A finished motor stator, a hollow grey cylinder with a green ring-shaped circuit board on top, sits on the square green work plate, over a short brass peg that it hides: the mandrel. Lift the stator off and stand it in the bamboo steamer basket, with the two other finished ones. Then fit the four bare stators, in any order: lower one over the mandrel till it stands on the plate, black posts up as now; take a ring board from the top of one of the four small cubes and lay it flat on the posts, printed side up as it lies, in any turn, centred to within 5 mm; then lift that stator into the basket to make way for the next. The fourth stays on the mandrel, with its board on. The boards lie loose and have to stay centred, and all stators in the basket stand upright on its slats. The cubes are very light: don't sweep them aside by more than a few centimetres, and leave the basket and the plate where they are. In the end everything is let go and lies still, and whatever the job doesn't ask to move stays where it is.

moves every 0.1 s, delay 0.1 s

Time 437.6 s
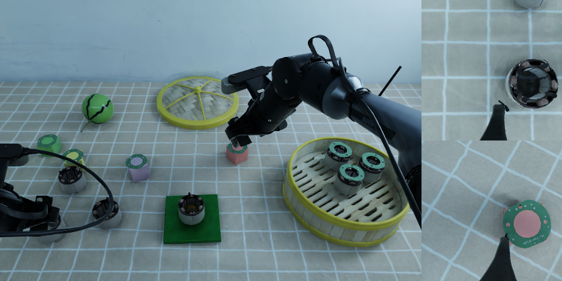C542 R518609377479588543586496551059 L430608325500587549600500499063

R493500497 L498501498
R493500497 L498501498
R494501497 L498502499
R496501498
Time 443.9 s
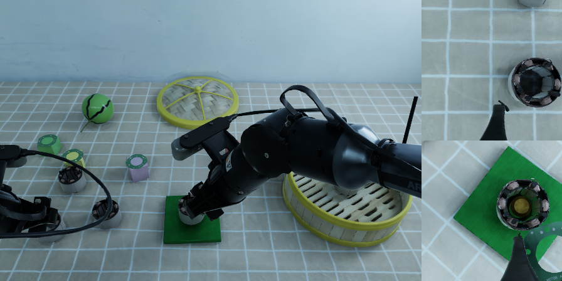C542 R498608334469589535574499568042 L429608325500587549600500500063

R497499492
R498498494
R499496497
R499496498
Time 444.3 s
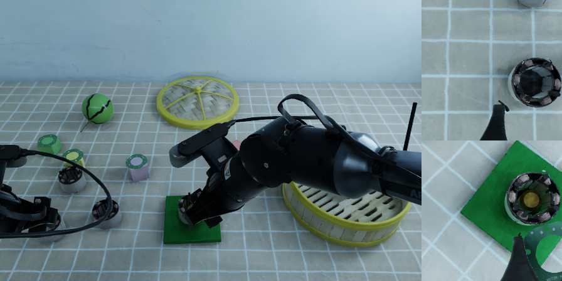C542 R498608332469588535573499568042 L429608325500587549600500500063

R499496499
R499496499
R500497499
R500498499
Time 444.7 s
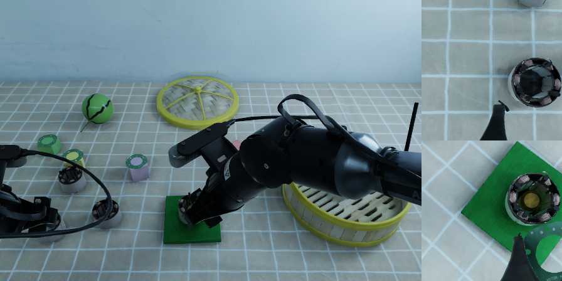C542 R498608332469588536573498569042 L429608325500587549600500500063

hold
hold
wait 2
R492500507
R485500513
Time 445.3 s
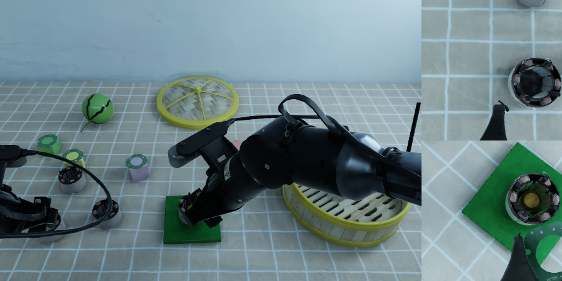C542 R498607332469588536573498569042 L429608325500587549600500500063

R485500512
R486504511
R488507510499499498500
R488507511
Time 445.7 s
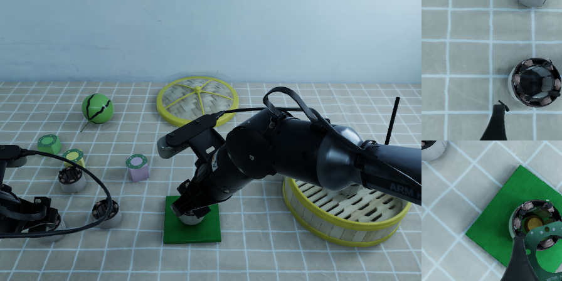C542 R492607337468587537572498569042 L429608325500587549600500500063

R489507510
R493509506
R496511503
R498512501
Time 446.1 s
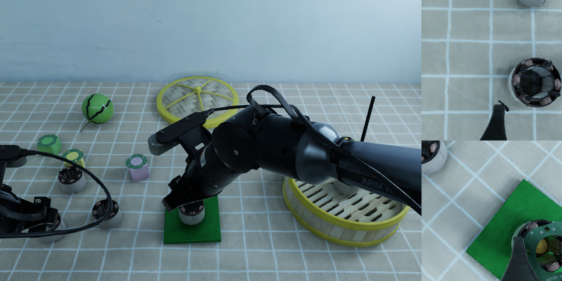C542 R490608339468587537572497569042 L429608325500587549600500500063

R498512502
R498513502
R499511501
R500510500
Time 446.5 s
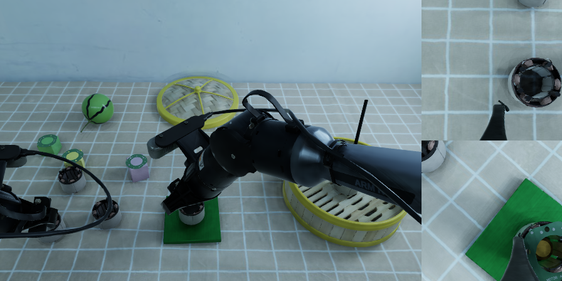C542 R490610339468587537572497569042 L429608325500587549600500500063

R500509500
R500508500
R500507500
R500507500
